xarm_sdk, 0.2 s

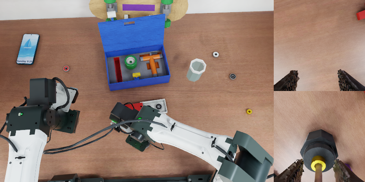R 167 12 80, 3 5 -100, 84 -54 0, 35. L 218 243 171, 24 -7 -97, -24 -97 1, 49. Camera 23 20 891, 37 0 -93, -3 -100 -1
right.set_servo_cartesian([167.0, 11.8, 80.3, 179.9, -3.2, 57.3])
right.set_gripper_position(327)
left.set_servo_cartesian([217.9, 243.2, 171.2, 179.7, -14.6, -14.0])
left.set_gripper_position(453)

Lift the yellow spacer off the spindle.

right.set_servo_cartesian([161.7, 3.3, 65.9, 180.2, 0.0, 57.3])
right.set_gripper_position(331)
left.set_servo_cartesian([217.8, 243.3, 171.1, 179.6, -14.6, -14.0])
left.set_gripper_position(443)
